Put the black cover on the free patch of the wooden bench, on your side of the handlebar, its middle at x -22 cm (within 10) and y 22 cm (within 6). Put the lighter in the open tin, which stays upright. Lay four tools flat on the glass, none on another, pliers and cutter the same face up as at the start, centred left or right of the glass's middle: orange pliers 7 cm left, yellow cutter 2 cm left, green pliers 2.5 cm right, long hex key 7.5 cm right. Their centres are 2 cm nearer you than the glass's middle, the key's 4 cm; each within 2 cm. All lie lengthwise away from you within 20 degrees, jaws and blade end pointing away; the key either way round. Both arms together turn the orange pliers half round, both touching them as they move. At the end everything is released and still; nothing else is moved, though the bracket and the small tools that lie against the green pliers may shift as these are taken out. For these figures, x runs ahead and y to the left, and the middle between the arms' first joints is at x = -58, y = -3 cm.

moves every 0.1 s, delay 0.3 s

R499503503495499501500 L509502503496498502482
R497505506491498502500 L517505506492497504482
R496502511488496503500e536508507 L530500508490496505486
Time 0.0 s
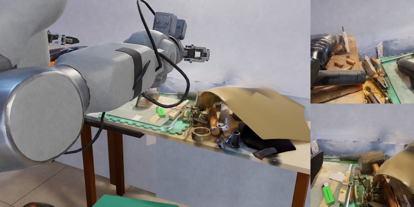C522 R524551475539523589592495461101e463535323 L435555523558528577580498440100e323531404

R495503513485495504500e546512514 L535501511488495506500
R497497510491496501500 L527494507493497502500
R496497511492497501500 L527494508493497502500e533524531
R494507510486496504500 L529505509488495507500e512515587
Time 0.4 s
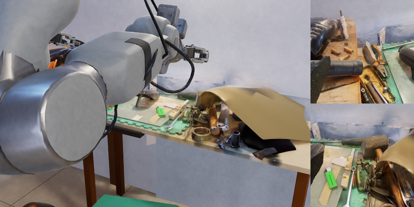C522 R523556477534539585594494465101e470537326 L441560525550543575584497445083e331539409

R497498511492497502500e588482506 L527498507493497504500
R498502508489496499500e610461513 L525502509493498507500e503496593
R493508510485495503500 L532510508489497507500e523494595
R499503509489495500500 L525501512494498506500
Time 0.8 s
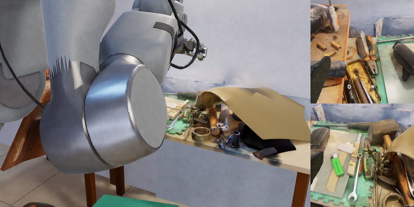C522 R522557482529552580595494469101e490538332 L451560528543556571588494452083e342548427

R500502509490496499500e558466533 L525504511494498505500
R495508508487497503500e559460541 L528513509490496506500e544497544
R503501510490497500500 L527510510492496505500e539495540
R502502510491497500500 L526511512493496505500
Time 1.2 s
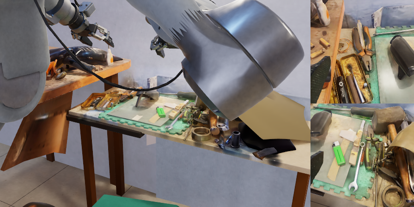C522 R519559485523566572597493476101e525524341 L461564531535568564590495457083e349547456

R498507508488497502500e535464540 L527517511491496506500
R503504509489497501500e533460540 L528518510490496506500e542492526
R505502510490497500500 L526519511491496506500e537486529
R503504508490497501500 L526520513492496506500
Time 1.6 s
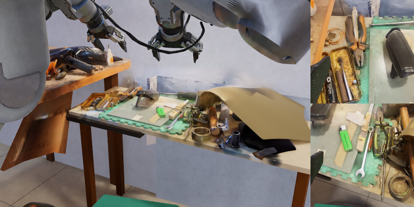C522 R517562488516578560598494481101e542512355 L471569534526578556593496463083e365546469

R502504509490497501500 L528522510491496506500
R502503508492498501500 L524521509491496505500e535482523
R503501507495499500500 L520518509492496505500e525478526
R502501504497499500500 L514513512495497505500
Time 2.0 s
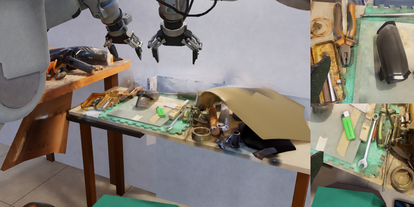C522 R516565491511587548599495486101e552499370 L482577538517587546595499468083e381543477

R500501502497499500500 L513511507496498503500
R500501502 L510510504496498502500e511484516
R500501502 L505506502e503482520
Re503485506 L503503507500500502500
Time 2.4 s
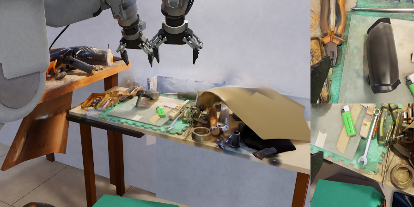C522 R517566493510590542599495488101e555491378 L489584540510592537596501472083e392536484

Re504481507 L504504505499500502500
L505505502498499502500e506485513
L506504502e505481517
L503504506500499502500
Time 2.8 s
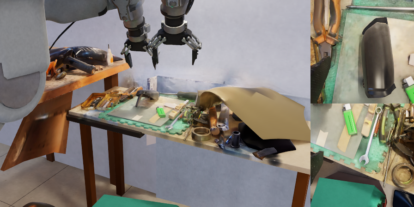C522 R516566493509591541599495489101e556487380 L492587541508594534596501473083e395531490

Re503482505 L503505505498499502500
Re503482505 L503503502e505489508
R502498500 L502500501e501491508
L498499503
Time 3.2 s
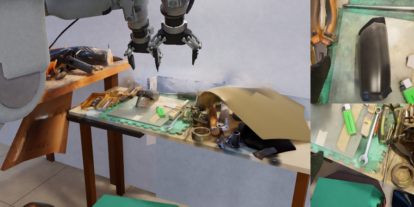C522 R516566493509591541599495489101e556485381 L494589542506595532597503475083e397526493

L498501502
hold
hold
hold
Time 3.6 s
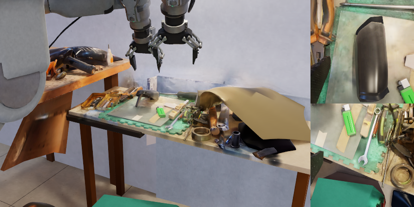C522 R517566493510591541599494489101e557482382 L495589542506595531597503474083e398524495

hold
hold
hold
L501513499
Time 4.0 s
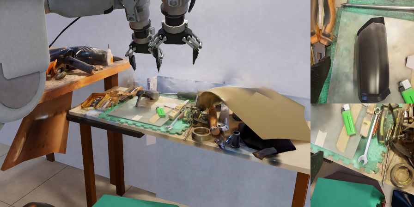C522 R517566493510591541599494489101e557481382 L495589542505595531597503475083e398524495

L502525498500501500500
L500536496500502501500e499498502
L501538495e500495504
L498533500
L497529501
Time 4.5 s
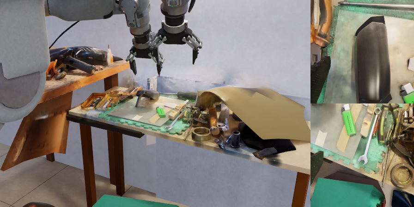C522 R517566493510591541599494489101e557481382 L496595542507595531597502474083e398525495

L499526499
L499524498e504497502
L500514498500500500464e503494504
L500503501501501501464
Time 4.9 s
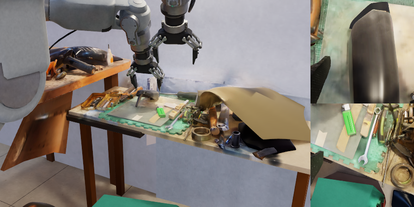C522 R517566493510591541599494489101e557481382 L496608542506595531596503473083e399524495

L500499502500501500473
L500499501500500500490
L500499500500500500493
L501499500500500500493
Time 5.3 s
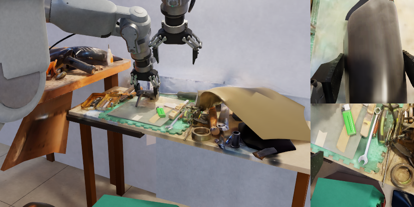C522 R517566493510591541599494489101e557481382 L496613541506595531596503473055e399524495

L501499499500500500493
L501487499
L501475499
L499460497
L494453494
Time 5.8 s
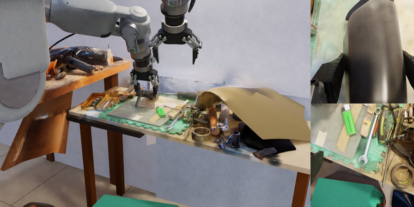C522 R517566493510591541599494489101e557481382 L495612541505595531596503473054e399523496

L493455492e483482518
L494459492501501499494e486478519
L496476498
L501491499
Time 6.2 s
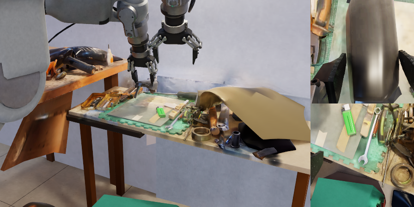C522 R517566493510591541599494489101e557481382 L493598539505595530596503474051e395520499

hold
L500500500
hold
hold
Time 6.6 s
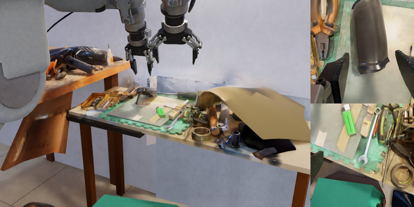C522 R517566493510591541599494489101e557481382 L492590538506595531596503473047e393515503

hold
L502499508500498500536
L504499514500497500536
L505499517500497500527
L504499514500497500509e507484508
L503499511e506481509
L501498513
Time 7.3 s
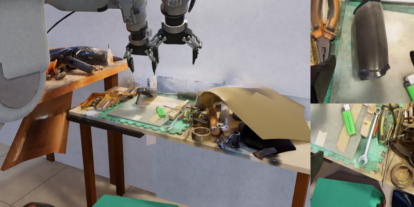C522 R517566493510591541599494489101e557481382 L492590541505595531597503475077e394514503

L501499511500498500500
L502500508
L503499507e505488505
L502499506500499500500e505486506
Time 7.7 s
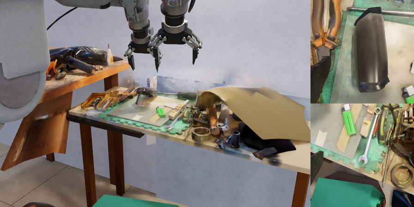C522 R517566493510591541599494489101e557481382 L493590545504595531597503478082e396509506

L500498507
L499500503
hold
hold
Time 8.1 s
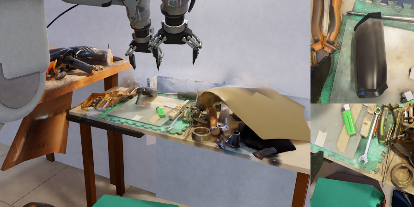C522 R517566493510591541599494489101e557481382 L494589548504595531598503479082e398506507

L501514501
L502527501
L499538500
L498540500
L497525500
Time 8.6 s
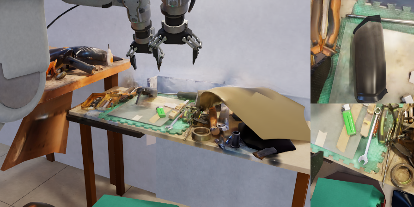C522 R517566493510591541599494489101e557481382 L495592549505595531598502479082e399507506

L497522500
L500523501
L497528499
L496526500
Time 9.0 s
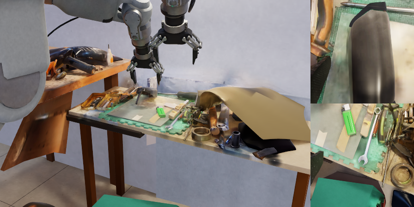C522 R517566493510591541599494489101e557481382 L495604548504595531598503479082e401511503

L498515501500500500461
L498506500500500500461
L499501500500500500470
L499500500500500500489
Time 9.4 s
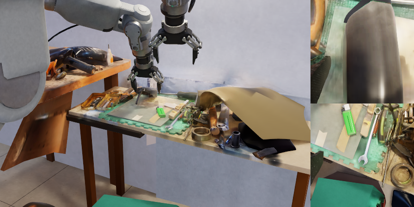C522 R517566493510591541599494489101e557481382 L495613549504595531598502479078e403513501

L499500500500500500490
L499500500500500500490
L499501500500500500490
L499488500
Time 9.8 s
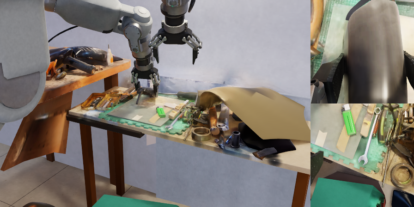C522 R517566493510591541599494489101e557481382 L495613548504595531598502479054e403514501

L499476500
L498460497
L496452493
L495454492
L496459492
L498476494
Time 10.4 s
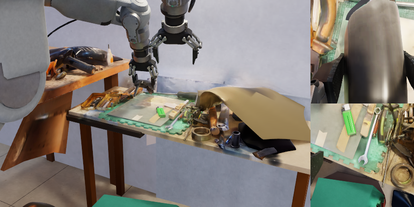C522 R517566493510591541599494489101e557481382 L492604547503595531598503480054e399511504

L501490498
hold
hold
hold
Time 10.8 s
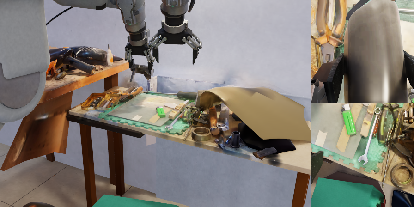C522 R517566493510591541599494489101e557481382 L491591545504595531598502479054e394507507

hold
L491495491
L483490482
R498507506499498500460 L479487475
R496513511499496500460e500492519 L479486473e476490508
R494516513498496500460e500490523 L480486474e479485509
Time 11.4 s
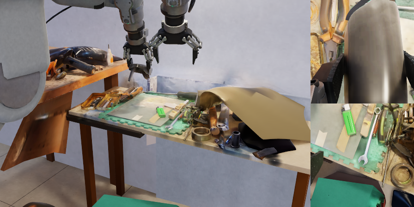C522 R517566493510591541599494489101e557481383 L488590543504595531598503480054e391507508

R495519516498495499467 L479485477
R493522522499494500479 L478485475
R492526520498494500489 L479487475
R492527519497494500500e494495535 L478489474500503500490e480480507
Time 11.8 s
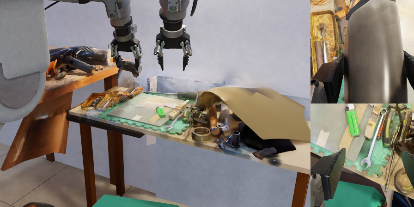C522 R514570497507591540600495494056e557479389 L479585534504595531598502480054e381504510

R491527521497493500500e493491539 L475490474500504500490e479475508
R496524523498493498500 L474489479501505500490
R496524521499494498500 L473492479501506500490
R494524519498494499500 L471494478500507500490e473480502
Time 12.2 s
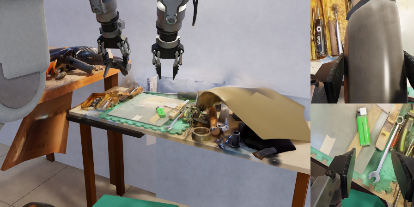C522 R510580505502592538600496503040e555481400 L470580524504595531598502478054e373500512

R493524517497495500500e488493534 L471495478500507500490e473476502
R496518514498496500500e489487531 L470496482501509500490
R500512512499497498500 L469498481500511500490
R501510510500497499500 L468500481500511501490
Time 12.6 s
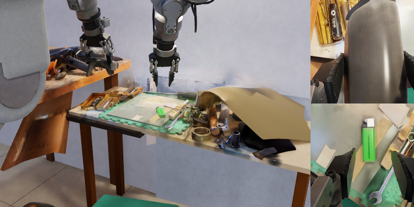C522 R506589513500593536599496512040e551481412 L458577516507595531596503471054e362493512

R497506507e493490516 L473499483500509500490e470484493
R500504501e494484514 L477500484499508500490e475484494
L481499489500507500490
L484500491500505500490
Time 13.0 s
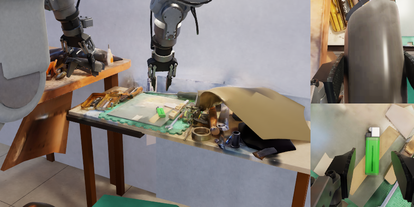C522 R505594518498593535599496517040e548478420 L446577509511595530591503458054e349487510

R498500501 L488500492500504500490
R498500502e494487512 L493500495
R498500501e493484513 L495500496500503500490
R503499501 L494500496e495492499
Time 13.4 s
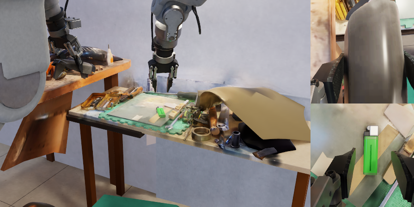C522 R506594517498594535598495517040e547474423 L439576504513595529587503451054e340483508

L493500496500502500490e495491499
L494500497500503500490
Re494487509 L493500497
Re493485511 L494500496500502500490
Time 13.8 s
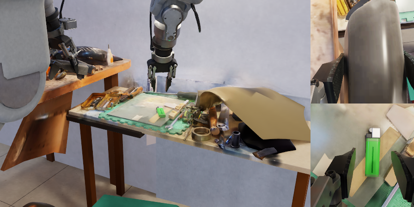C522 R505594518498593535598495518040e545471426 L437577503514595528586503448054e337481506

L497500497
hold
hold
hold
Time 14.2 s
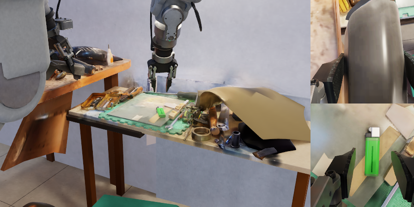C522 R505594518498594535598495517040e544468427 L434577501515595528584503446054e334480505

hold
hold
hold
hold
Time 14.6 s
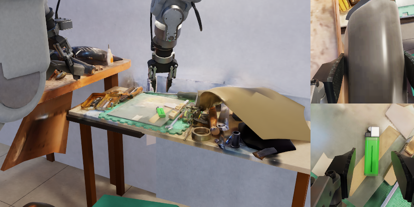C522 R505594518498594535598495517040e544468428 L434577501515595528584503446054e334480505

hold
R500509500 L488501501
R500517500 L476502502
R500524497 L466504502500498501490
R501524497 L463504501
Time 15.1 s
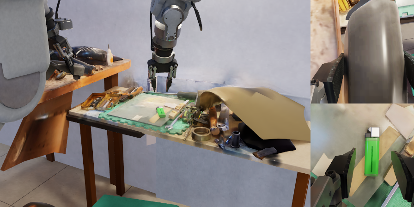C522 R505594518498593536598495517040e544468428 L434577501515595528584503445054e333479504

R501520498 L468504500
R501517499 L468507500
R500515499 L467510500499499500490
R500511498 L471510499
